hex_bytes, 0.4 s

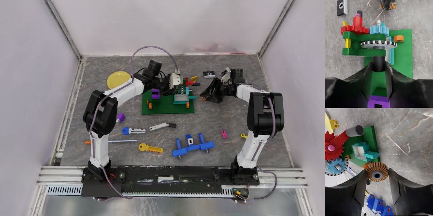R 200 902 563, -63 65 43, 65 74 -16, 44. L 35 849 568, 81 57 15, 3 21 -98, 24. Camera 962, -3 88 48, 100 3 0

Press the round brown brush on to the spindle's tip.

85D71D86BAC071D9D5FFF800800800800800800D64
